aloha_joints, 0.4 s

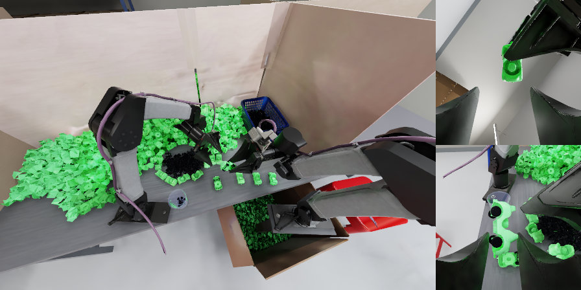R joints 31 82 17 74 -75 11, 132 -36 176, -28 96 4, 96 29 -6, 33. L joints -30 115 79 -79 73 -12, 164 23 184, -59 -77 -26, 36 -53 76, 64. Camera -75 -1 569, 61 3 -79, 3 -100 -2
[-0.522, 2.014, 1.384, -1.379, 1.282, -0.203, 0.74, 0.543, 1.433, 0.289, 1.285, -1.313, 0.193, 0.38]

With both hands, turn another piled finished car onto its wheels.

[-0.633, 1.791, 1.196, -1.009, 1.301, -0.760, 0.75, 0.543, 1.433, 0.289, 1.285, -1.313, 0.193, 0.32]
